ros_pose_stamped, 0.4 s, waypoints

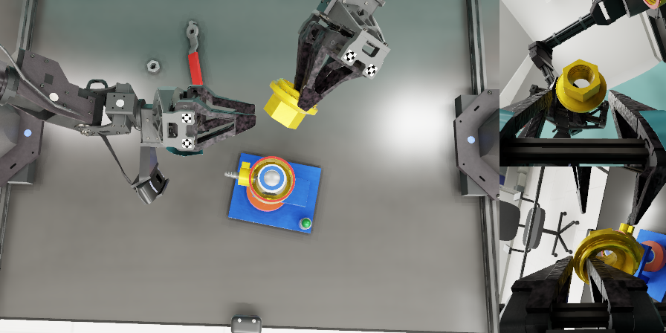R -12 -63 289, -75 49 -43, 59 21 -78, 14. L -27 6 250, 0 -100 -1, 50 1 -87, 60. Camera -194 5 811, 18 -1 -98, 3 -100 1
right_pose: {position: {x: -0.0123, y: -0.0630, z: 0.2894}, orientation: {x: -0.618, y: -0.579, z: 0.125, w: 0.518}}
right_gripper: {position: 0.0140}
left_pose: {position: {x: -0.0268, y: 0.0063, z: 0.2497}, orientation: {x: 0.185, y: 0.686, z: -0.680, w: 0.180}}
left_gripper: {position: 0.0595}

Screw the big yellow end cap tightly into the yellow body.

right_pose: {position: {x: -0.0123, y: -0.0630, z: 0.2901}, orientation: {x: -0.616, y: -0.580, z: 0.124, w: 0.518}}
right_gripper: {position: 0.0002}
left_pose: {position: {x: -0.0224, y: -0.0367, z: 0.2532}, orientation: {x: 0.172, y: 0.658, z: -0.716, w: 0.157}}
left_gripper: {position: 0.0604}
